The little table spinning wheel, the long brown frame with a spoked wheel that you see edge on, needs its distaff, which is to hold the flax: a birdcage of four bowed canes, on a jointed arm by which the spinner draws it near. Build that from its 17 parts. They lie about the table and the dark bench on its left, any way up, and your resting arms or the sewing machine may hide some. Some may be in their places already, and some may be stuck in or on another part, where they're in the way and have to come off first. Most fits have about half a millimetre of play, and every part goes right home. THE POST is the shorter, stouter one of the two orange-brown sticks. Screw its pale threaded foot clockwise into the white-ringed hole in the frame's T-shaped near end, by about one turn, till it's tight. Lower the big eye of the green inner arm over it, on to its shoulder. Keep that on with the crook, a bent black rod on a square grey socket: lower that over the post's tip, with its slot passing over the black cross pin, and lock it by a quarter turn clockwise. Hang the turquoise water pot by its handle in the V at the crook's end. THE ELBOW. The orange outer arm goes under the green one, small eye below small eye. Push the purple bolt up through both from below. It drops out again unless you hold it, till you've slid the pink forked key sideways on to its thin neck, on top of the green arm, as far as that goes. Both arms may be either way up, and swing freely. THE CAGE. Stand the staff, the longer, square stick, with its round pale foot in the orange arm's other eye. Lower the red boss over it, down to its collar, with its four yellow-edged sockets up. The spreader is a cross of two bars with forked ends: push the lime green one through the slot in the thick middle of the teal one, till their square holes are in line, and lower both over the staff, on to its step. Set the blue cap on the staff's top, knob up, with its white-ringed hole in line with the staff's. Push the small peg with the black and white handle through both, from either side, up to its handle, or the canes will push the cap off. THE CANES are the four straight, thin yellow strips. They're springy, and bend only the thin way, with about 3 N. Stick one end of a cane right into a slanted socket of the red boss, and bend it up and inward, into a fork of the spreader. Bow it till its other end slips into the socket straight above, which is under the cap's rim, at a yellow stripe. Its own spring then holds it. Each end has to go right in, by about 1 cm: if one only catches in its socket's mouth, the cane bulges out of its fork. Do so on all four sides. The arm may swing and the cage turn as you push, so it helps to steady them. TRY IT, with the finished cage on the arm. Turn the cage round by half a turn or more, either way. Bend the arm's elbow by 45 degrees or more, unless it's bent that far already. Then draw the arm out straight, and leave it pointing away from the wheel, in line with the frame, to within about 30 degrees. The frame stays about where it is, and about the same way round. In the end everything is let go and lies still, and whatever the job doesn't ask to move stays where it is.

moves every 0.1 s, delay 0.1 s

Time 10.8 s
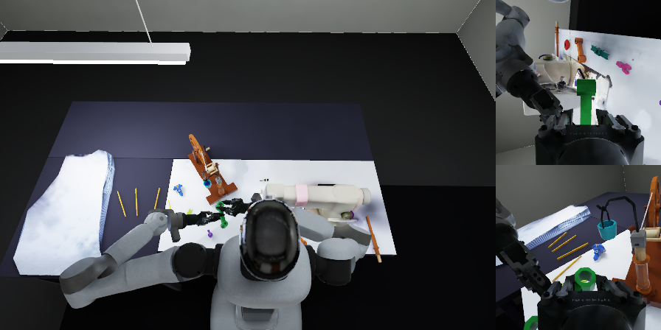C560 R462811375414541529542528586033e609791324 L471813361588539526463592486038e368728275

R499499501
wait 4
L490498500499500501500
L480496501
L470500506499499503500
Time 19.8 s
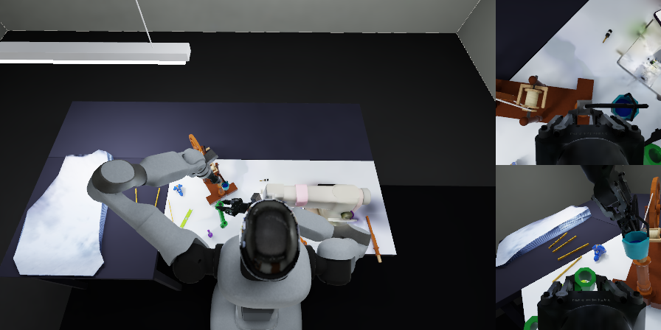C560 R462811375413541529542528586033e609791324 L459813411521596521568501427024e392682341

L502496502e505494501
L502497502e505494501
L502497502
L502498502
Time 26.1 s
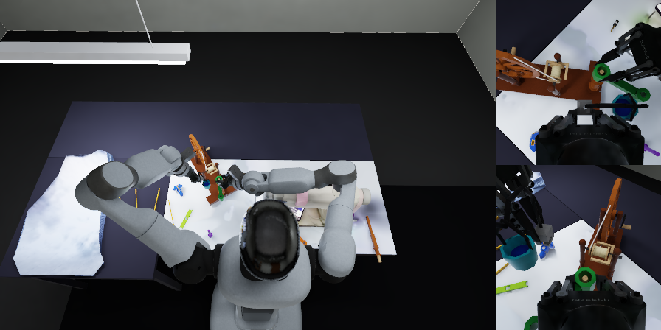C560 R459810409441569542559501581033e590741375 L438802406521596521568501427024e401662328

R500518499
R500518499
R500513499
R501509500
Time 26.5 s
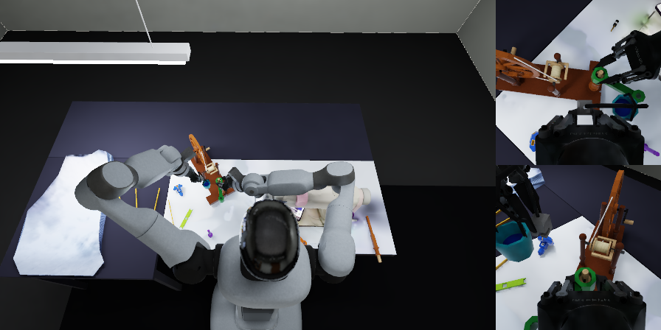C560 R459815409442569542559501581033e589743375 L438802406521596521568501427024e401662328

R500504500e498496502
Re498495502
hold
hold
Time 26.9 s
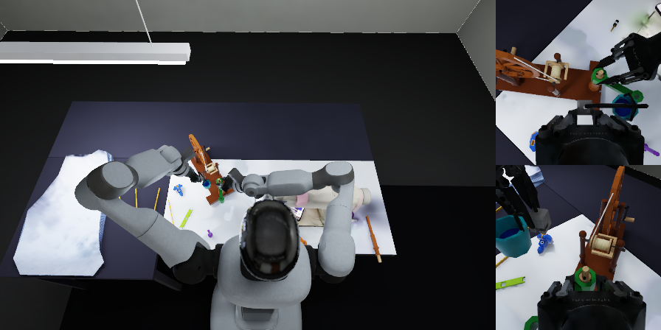C560 R459817409442569542559501581033e589742375 L438802406521596521568501427024e401662328

hold
R500500500500500500516
R500500500500500500516
R500500500500500500515
R500500499500500500505
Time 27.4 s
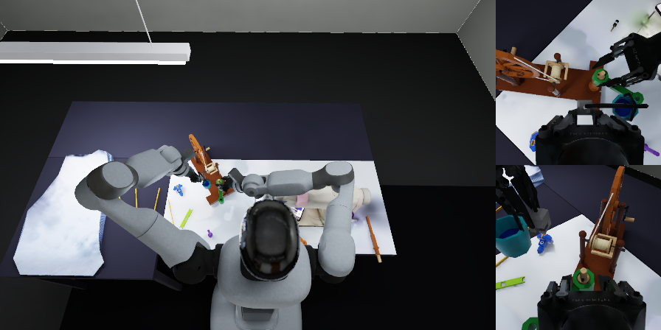C560 R459817409442569542559501581045e589742375 L438802406521596521568501427024e401662328

hold
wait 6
R506493496
R512486491
R522477489 L509502501
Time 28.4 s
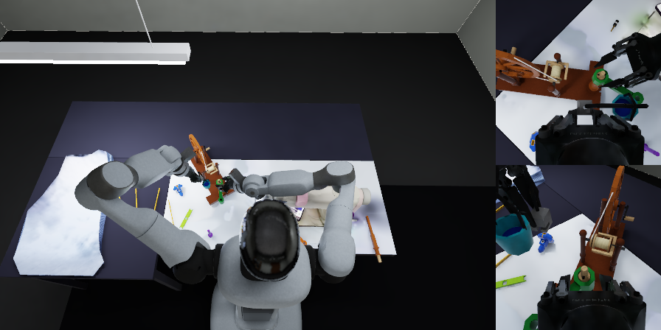C560 R461816407442570542559501580047e591741374 L438802406521596521568501427024e401662328

R529472487 L518503503
R538476495 L524504503e513498514
R543483501 L526505502e515497515
R541489506 L527505502
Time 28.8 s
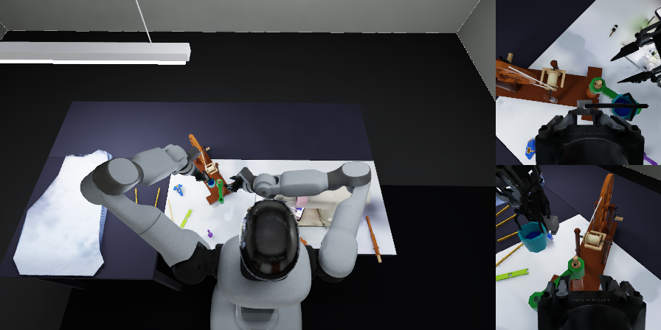C560 R473807404441569542559501581047e603736370 L445802409521595521569501427024e404662332

R536491504 L527505502
R525493503 L525507501
R519495503e513484492 L524510501
R509498501e504484498 L517510500
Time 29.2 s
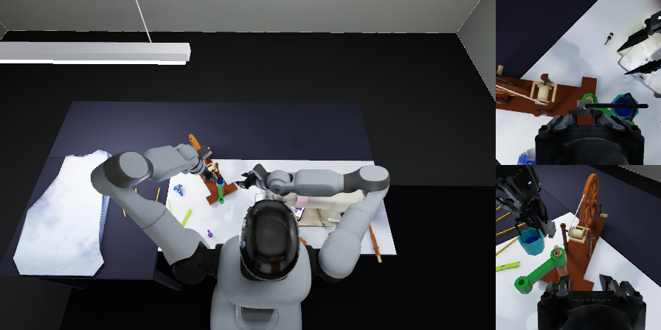C560 R486804406441569542559501581047e614731364 L455804411521595522568501427024e409662338

R504499501 L511509500
L505505500e507499505
L503501500e506498502
hold
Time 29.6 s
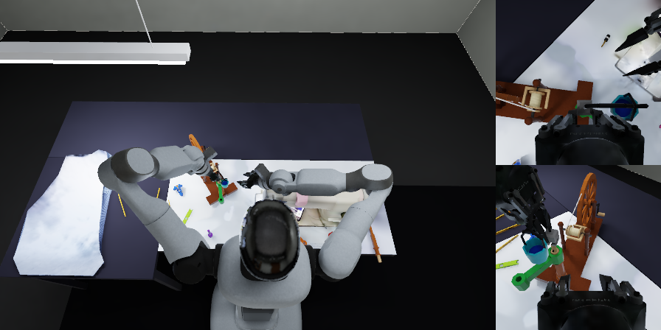C560 R488804407442570542559501580047e615728363 L459807411521595521568501427024e411663341

hold
hold
L500504499501500500490
L500506499502501500490
L500508497
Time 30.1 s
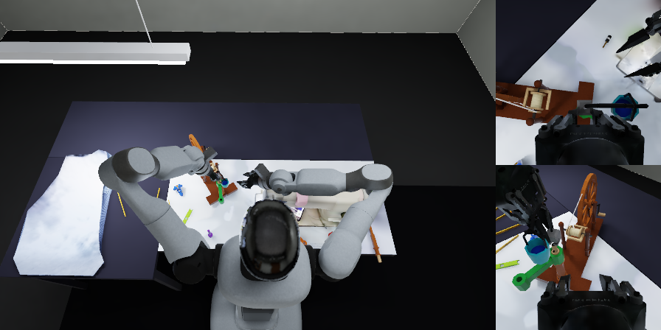C560 R487803407442569542559501581047e615727363 L459807411521595522568502427024e412663342

L500508497
L500507498
L500507499
L500505499
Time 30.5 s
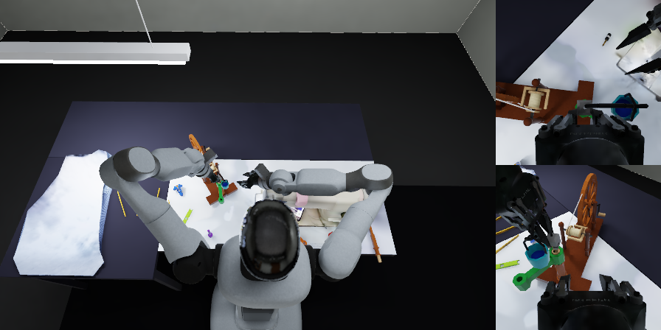C560 R487803407442569542559501581047e615727363 L459810410521595523567503426024e411664343

L500502500
hold
hold
L500503500
L500506500
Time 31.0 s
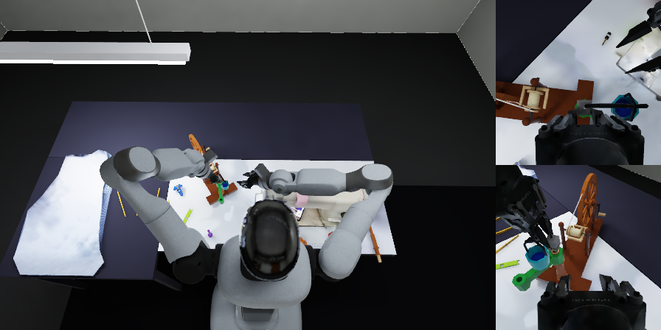C560 R487803407442569542559501581047e615727363 L459811410521595522567503426024e411664344

L500506500
L500504500
L501504501
L501504501
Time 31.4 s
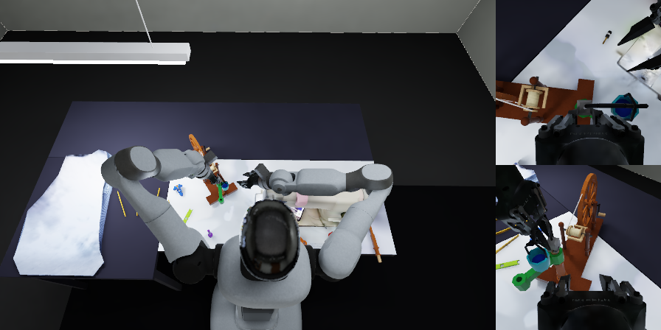C560 R487803407442569542559501581047e615727363 L459813410521595522567503426024e411665345

L501502500
L500501500
L501500500
hold
L500502500
L500503500
L501504500
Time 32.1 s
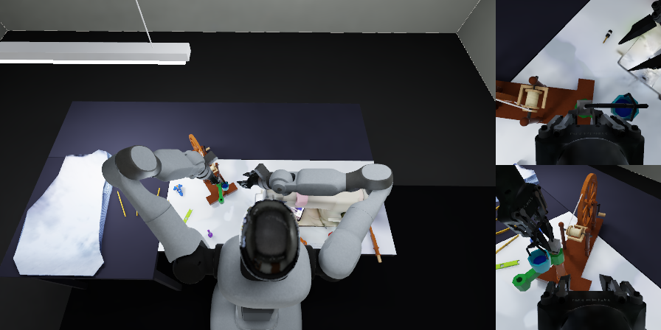C560 R487803407442569542559501581047e615727363 L459814410521595522567503426024e411666345

L501503501
hold
hold
hold
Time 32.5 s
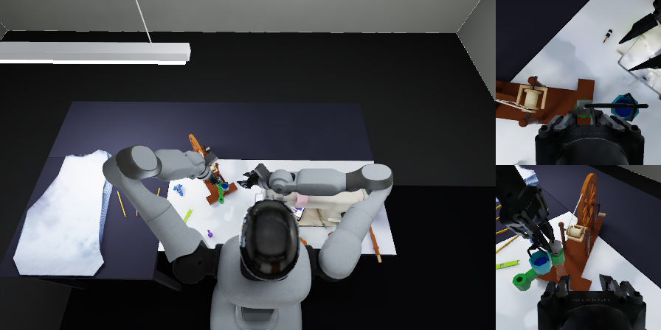C560 R487803407442569542559501581047e615727363 L459815411521595523567503426024e411667346

hold
L500501500500505501490
L499501499500510501490
L499501500499516500490
L498501500499521500490
L498501501500526500490
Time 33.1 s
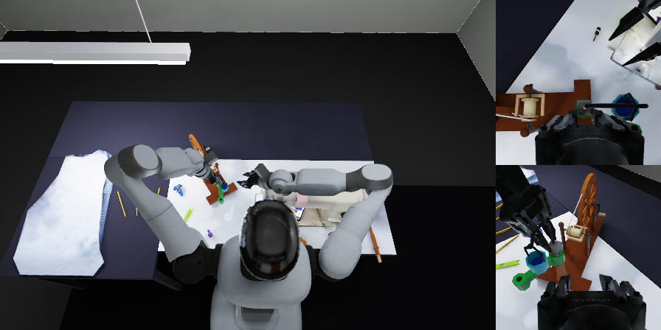C560 R487803407442569542559501581047e615727363 L460815411525595518552503415024e412667347

L498500501500529500490e500508508
L498500501499531501490e500511510
L499500501499532500490
L500500502500532500490
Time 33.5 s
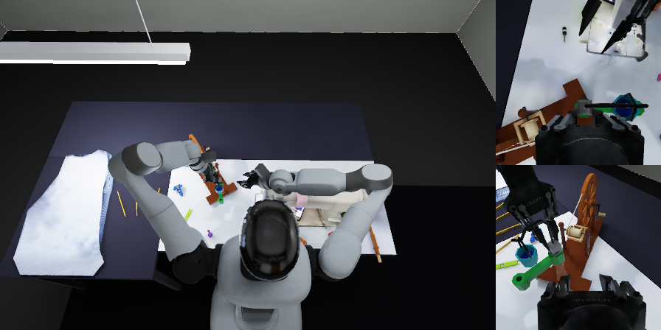C560 R487803407442569542559501581047e615727363 L461815410530595504505503400024e414671352

L499500502500532500490
L500501501500532500490
L500501502500531500490
L500500501499530501490e506513513
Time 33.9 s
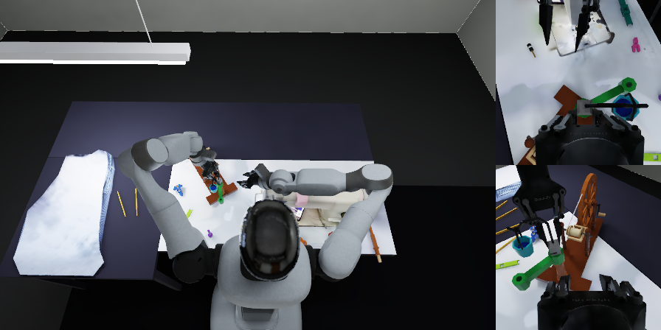C560 R487803407442569542559501581047e615727363 L462815409530595492464504407024e417674357

L500500501499529501490e503515512
L501500501500525500490
L500500501500522500490
L500501501500518500490
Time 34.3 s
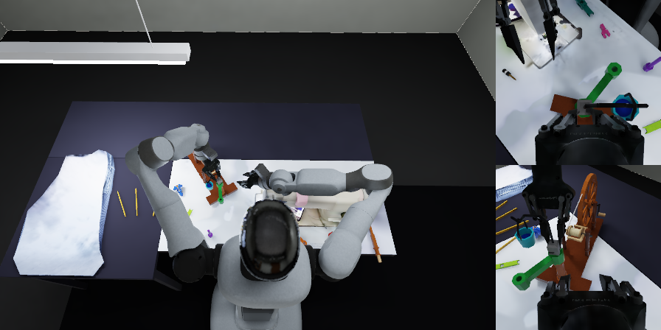C560 R487803407442569542559501581047e615727363 L462815408524595481431503428024e419679361

L501501501500515500490e491514505
L500501500500513500490e486516503
L501501499500511500490
L500501499500509500490
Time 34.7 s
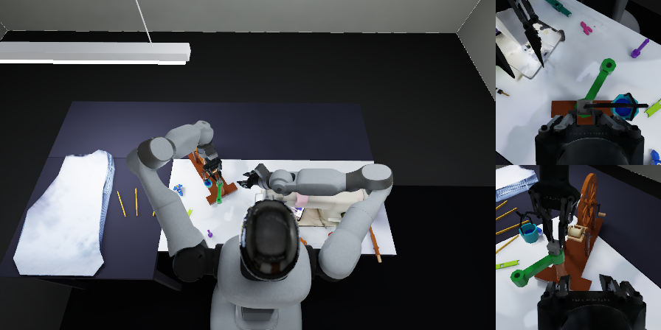C560 R487803407442569542559501581047e615727363 L462815407519595477417503444024e417683363

L500501499499508500490e491512502
L500501499499507500490e487515502
L500500499500506500490
L500500499500506500490
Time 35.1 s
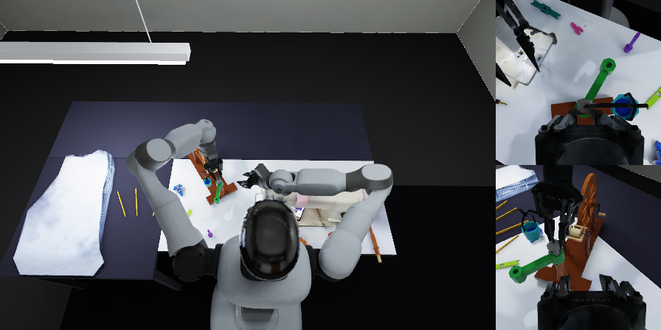C560 R487803407442569542559501581047e615727363 L462815407516595475412503453024e415687364

L500501499500506500490
L500501499500504500490e492510501
Le491510500
hold
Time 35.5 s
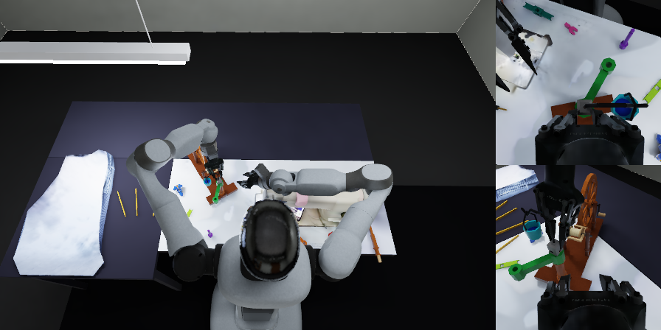C560 R487803407442569542559501581047e615727363 L462815407515595474409504459024e414689364

hold
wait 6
L500500498499500501514
L500500499499500500514
L500500499500500500512
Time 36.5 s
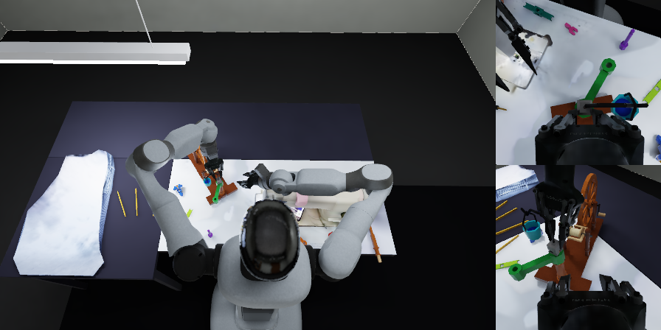C560 R487803407442569542559501581047e615727363 L462815406515595474409503459028e413690364

L501498503
L501498503
L501499502
hold
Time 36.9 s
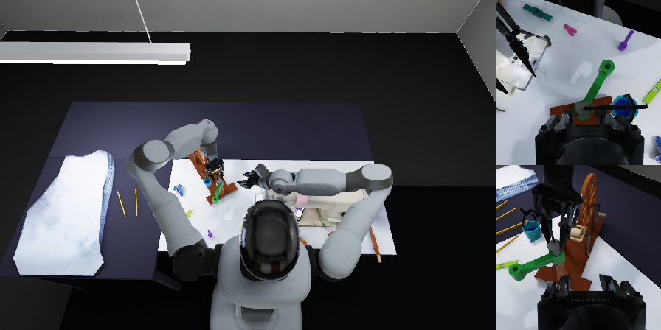C560 R487803407442569542559501581047e616727363 L462815406515595474409503459036e412690364

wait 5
R504494496501495499500 L498491503
R509488491503490497500 L496482506
R517481489504485496500 L493473510500498499508e487500492
R520477485504482496500 L491470511500497498507e483502491
R525473486505480496500e520460477 L483473512500491492505
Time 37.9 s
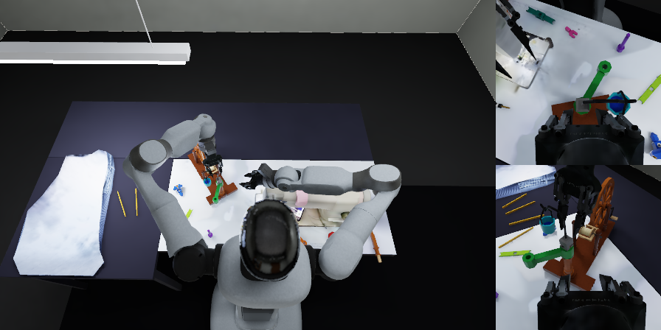C560 R492797401436570532541495591047e621719358 L460806409517595474410504457042e408689360

R525472483504477496500e517458476 L475478510500486488500
R528471485505476495500 L464486508499481487500
R529470487505477495500 L465490505499481486500e454522469
R530475484506475495500 L459498496498479486500e449530461
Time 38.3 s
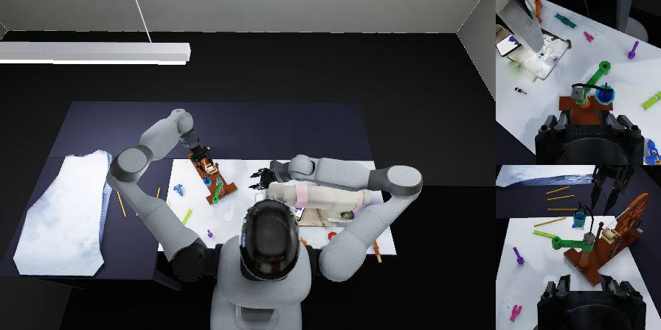C560 R501787393433573514509490599047e627707350 L452798413537591479422518440043e396692352

R532480482506471495500 L454504488496476484500
R537490477506467494500 L452515475494475485500
R540496477507464494500 L451524466493476487500
R540500474507463493500e504505497 L461530457492478487500
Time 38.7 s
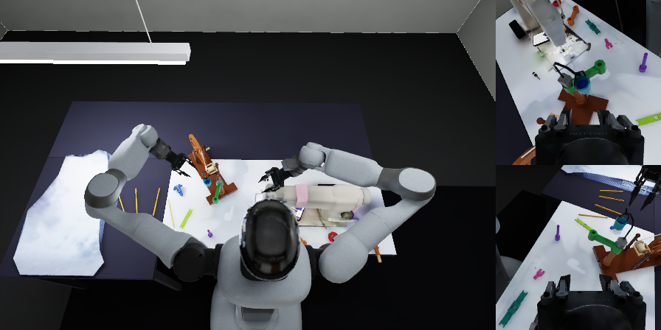C560 R514781383437577489462482591047e630700344 L433800408560579492452528417043e378705333

R539500475507464493500e503508500 L468533454492479488500e472539439
R537498472507462494500 L478537451492480488500e478539439
R540499471507459494500 L484539449493481488500
R540501470507458493500 L494540448493483487500
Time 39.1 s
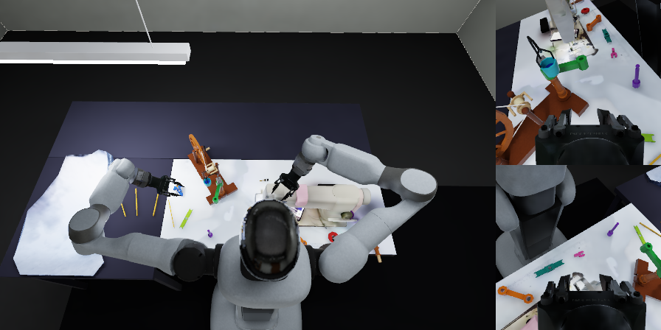C560 R530781371459585467418481553047e631701344 L420813392574567505485524404043e368719309

R540503469508459493500 L500542446492483486500
R533525471506465494500 L511542448492484486500
R527546476505471495500 L517543448492484486500
R522557476502477496500 L525540451493486486500
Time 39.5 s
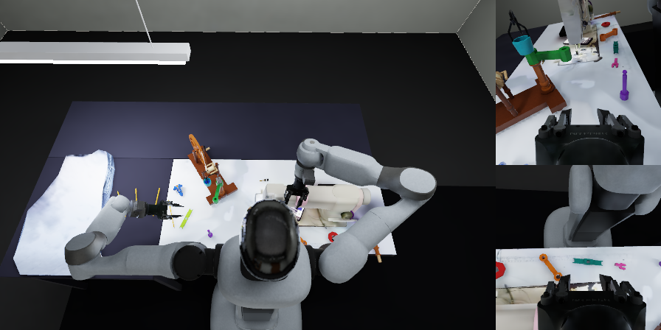C560 R547790361490592462401488496047e630702346 L422831371583552521516514402043e367730290

R518556477501480497500 L531539454494486486500e510550449
R515553480501483497500 L533532463495488488500e515549450
R513549481500484498500 L531528469495490489500
R513546483500485498500 L526521478497493492500
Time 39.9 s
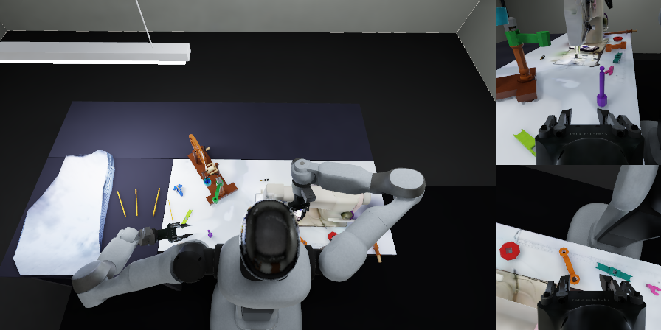C560 R553809355503593465404492472047e629710349 L431844357586540532533504406043e371744275

R513545483501486498500e494519510 L521519479498494494500e522534466
R512544483501486498500e493518510 L514512486499495495500e523532466
R514543483500486497500 L510509491499496496500
R511538485500488498500 L503504499
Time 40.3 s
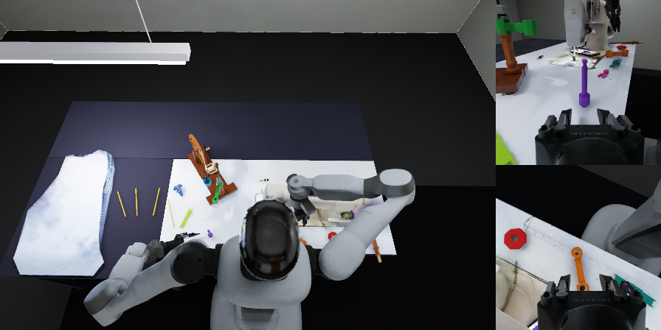C560 R558827351513594470412497453047e627719353 L439850350586533538541497409043e379756263

R509533487500490498500 L502502499e513514486
R506524490500493499500e492507508 L501501498e516517483
R504517492500495499500e491499509
R504508499
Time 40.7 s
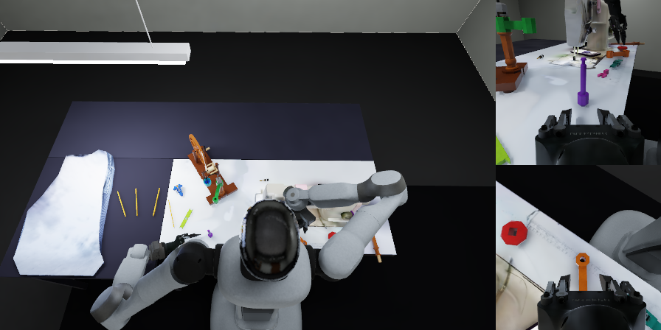C560 R561839346519594472419499441047e625725355 L440851350586533538542497409043e383761259

R501503500 Le504504496
Le506506494
hold
hold
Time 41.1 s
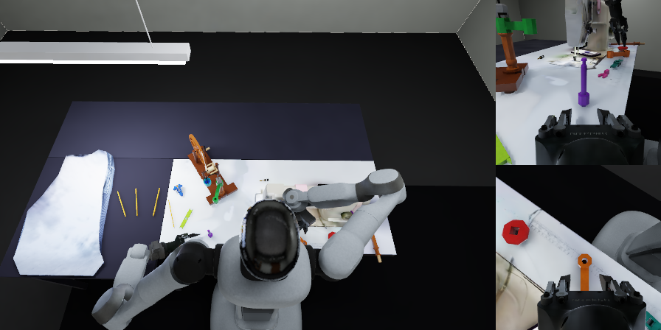C560 R562840346520594473420500440047e624725357 L440851350586533539542497409043e384762258

hold
hold
hold
hold
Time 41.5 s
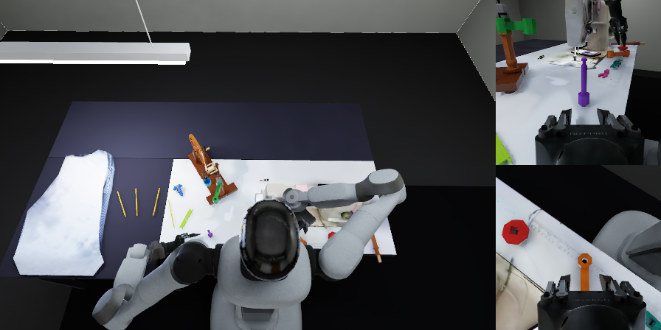C560 R562841346520594473420500440047e624725357 L440851350586533538542497409043e385763257

L510501503
L519503506
L527503509e516520493
L528505510e520524493
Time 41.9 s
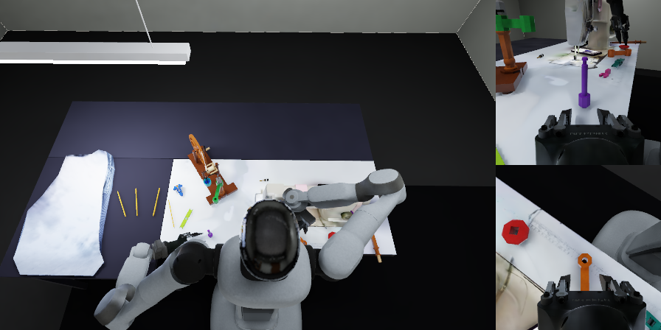C560 R562841346520594473420500440047e624725357 L444853351586534538542497409043e386765257

L522503510
L515502507
L508501502500500500460
L504499500500500500460e505505497
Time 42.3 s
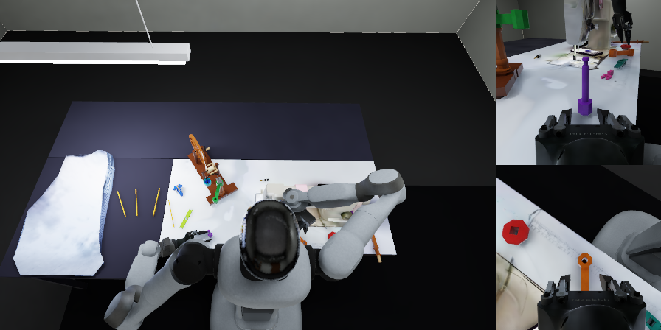C560 R562841346520594473420500440047e624725357 L451854354586533539542497409032e392771256

L502499500500500500468e505504497
L502499500500500500479
L501499500500500500479
L501499500500500500479
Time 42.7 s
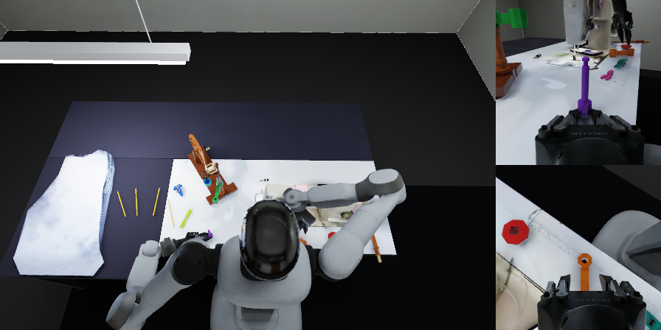C560 R562841346520594473420500440047e624725356 L452854354586534539542497409022e393772255

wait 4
R503505495
R506509490
R508513485
R508516484e500499500
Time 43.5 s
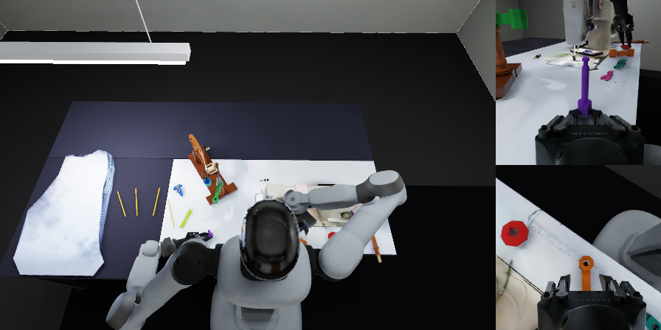C560 R564844344520594474420501440047e624727356 L452854354586534539542497409022e393772255

R506518486e495497505
R506517491
R504513496
R503509496e492495508
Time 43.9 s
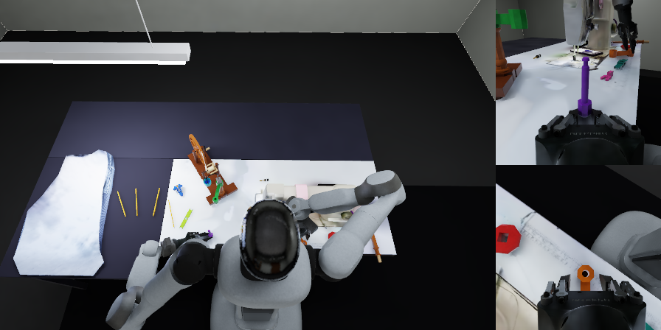C560 R566850340520594473420500440047e623728357 L452854354586534539542497409022e393772255

R501504498499501500460e493491508
R503501502500500500460
R501500502500500500463
R501499500500500500474
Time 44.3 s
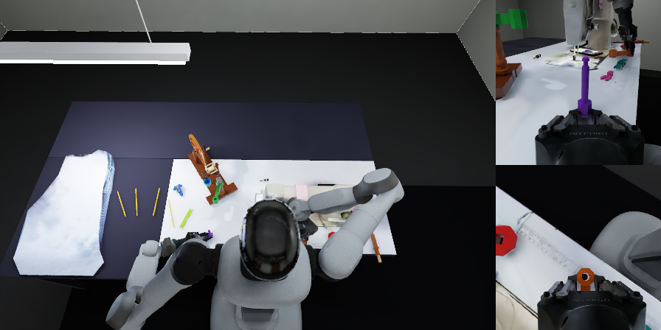C560 R566852339520594472420499441027e622727358 L452854354586534539542497409022e393772255

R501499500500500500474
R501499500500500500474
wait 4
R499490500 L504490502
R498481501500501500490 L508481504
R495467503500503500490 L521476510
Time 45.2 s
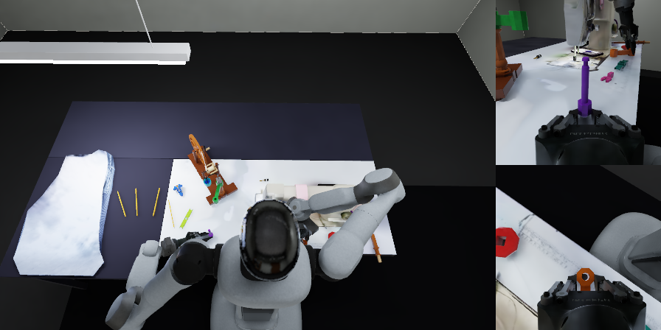C560 R566848339520594472419499441027e622722357 L453851355586534539542497409022e393772254

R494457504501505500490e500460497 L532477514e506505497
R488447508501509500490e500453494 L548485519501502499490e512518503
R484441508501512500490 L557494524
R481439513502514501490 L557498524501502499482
